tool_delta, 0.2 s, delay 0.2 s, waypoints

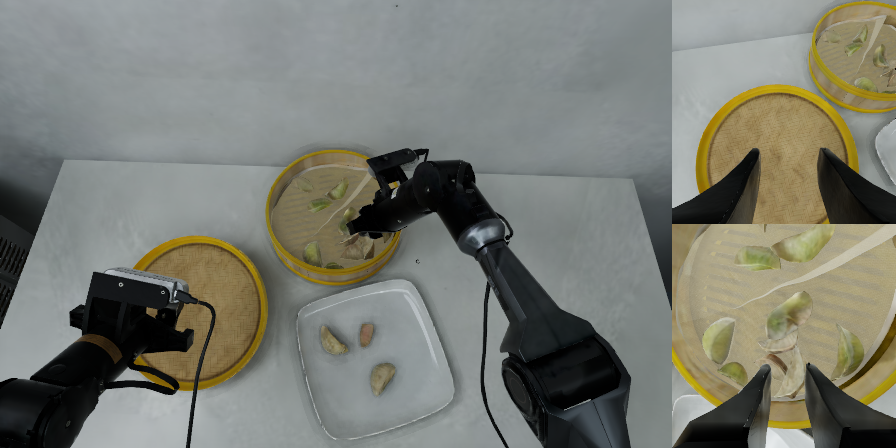R 53 676 320, -37 92 16, 85 26 46, 24. L -236 563 157, 12 73 67, 98 3 -21, 39. Camera 777, 0 90 43, 100 1 0

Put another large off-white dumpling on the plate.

R499501507500500501499 L501499500501500499501
